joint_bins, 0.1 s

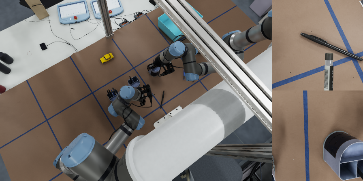R joints 31 -53 115 -88 101 -103, 432 -46 254, 28 30 -91, 4 95 32, 36. L joints -27 -112 -115 -109 -118 31, 301 96 164, -8 -38 -92, -93 37 -7, 10. Camera 61 329 1361, 25 -17 -95, -56 -83 0

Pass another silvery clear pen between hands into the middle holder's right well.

124 130 129 132 124 132 104 123 132 127 119 123 120 0
